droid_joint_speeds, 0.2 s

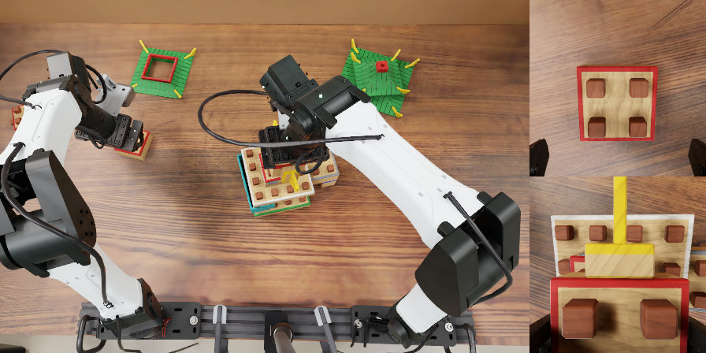R joints 38 101 90 -66 -4 25, 295 -13 166, 14 20 -97, 23 -96 -16, 63. L joints 16 107 78 -50 7 30, 375 342 80, 22 -7 -97, -23 -97 2, 85. Camera -7 14 837, 36 2 -93, 2 -100 -1

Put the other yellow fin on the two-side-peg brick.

[0.01, 0.04, -0.01, 0.02, 0.01, 0.02, 0.76, 0.00, 0.00, -0.01, 0.02, 0.00, 0.00, 0.09]
